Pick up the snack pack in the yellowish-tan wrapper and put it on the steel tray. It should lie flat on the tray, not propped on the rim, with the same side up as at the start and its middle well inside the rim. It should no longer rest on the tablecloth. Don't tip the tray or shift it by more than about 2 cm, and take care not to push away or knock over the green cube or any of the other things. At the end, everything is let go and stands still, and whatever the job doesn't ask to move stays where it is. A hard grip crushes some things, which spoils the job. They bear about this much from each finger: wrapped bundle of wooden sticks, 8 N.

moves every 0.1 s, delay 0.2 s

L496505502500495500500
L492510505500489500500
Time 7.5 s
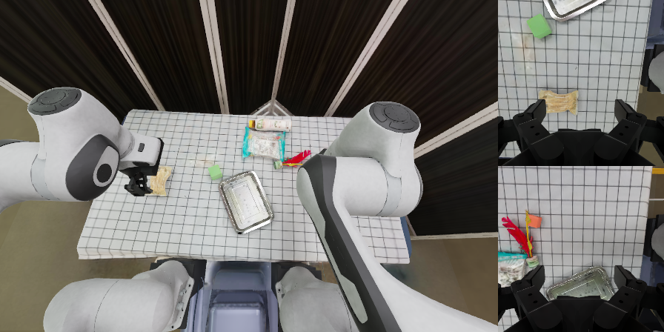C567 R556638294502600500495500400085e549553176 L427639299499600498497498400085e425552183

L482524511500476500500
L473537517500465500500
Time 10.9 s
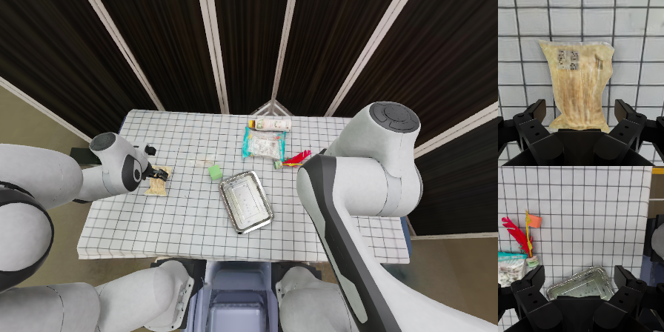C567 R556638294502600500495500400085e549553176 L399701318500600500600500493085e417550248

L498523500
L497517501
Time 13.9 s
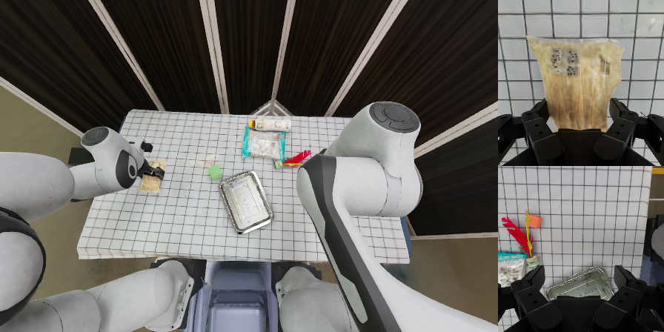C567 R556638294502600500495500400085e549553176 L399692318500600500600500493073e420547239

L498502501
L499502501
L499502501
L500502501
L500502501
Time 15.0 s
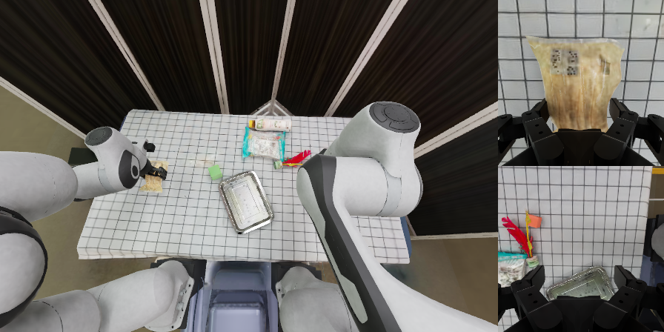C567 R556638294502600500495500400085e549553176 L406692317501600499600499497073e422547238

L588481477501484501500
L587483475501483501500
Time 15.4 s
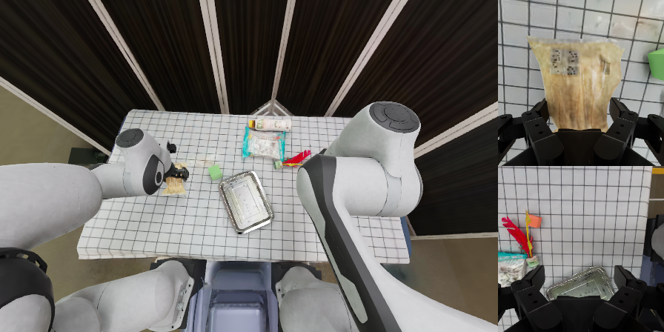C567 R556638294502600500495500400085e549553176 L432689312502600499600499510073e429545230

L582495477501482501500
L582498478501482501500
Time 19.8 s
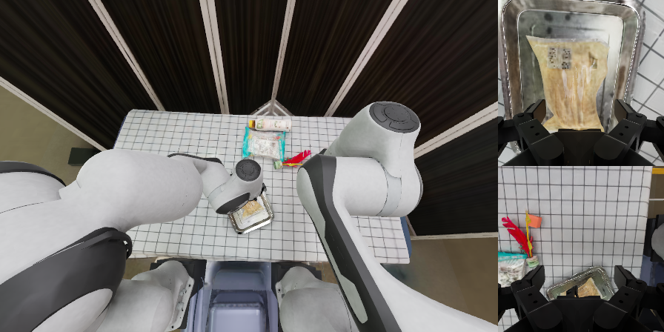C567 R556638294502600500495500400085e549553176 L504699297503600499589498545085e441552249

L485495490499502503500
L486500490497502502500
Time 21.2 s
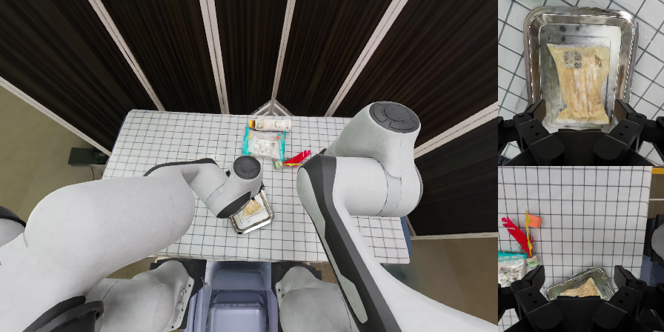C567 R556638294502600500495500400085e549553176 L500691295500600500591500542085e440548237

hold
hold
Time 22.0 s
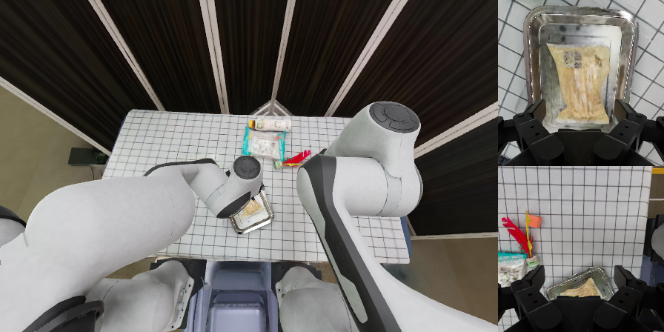C567 R556638294502600500495500400085e549553176 L500691295500600500591500542085e440548237

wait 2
L502500501
L502500501
done
